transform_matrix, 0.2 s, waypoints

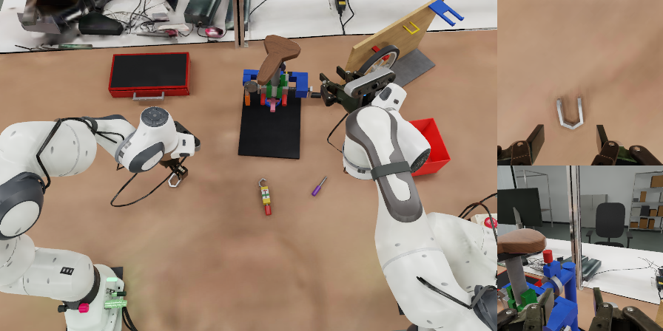R 465 -232 438, 90 37 -24, 38 -92 1, 49. L 358 259 88, -1 4 -100, -70 -71 -2, 62. Camera -164 24 1267, 41 -2 -91, -6 -100 -1
right matrix: 0.222 0.381 0.897 0.465 0.100 -0.924 0.368 -0.232 0.970 0.008 -0.244 0.438; gripper: 0.049
left matrix: 0.709 -0.705 -0.014 0.358 -0.704 -0.709 0.038 0.259 -0.037 -0.017 -0.999 0.088; gripper: 0.062

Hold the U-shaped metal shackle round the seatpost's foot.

right matrix: 0.236 0.382 0.893 0.465 0.098 -0.924 0.370 -0.232 0.967 0.000 -0.255 0.438; gripper: 0.048
left matrix: 0.775 -0.631 -0.030 0.356 -0.631 -0.775 0.026 0.270 -0.040 -0.002 -0.999 0.079
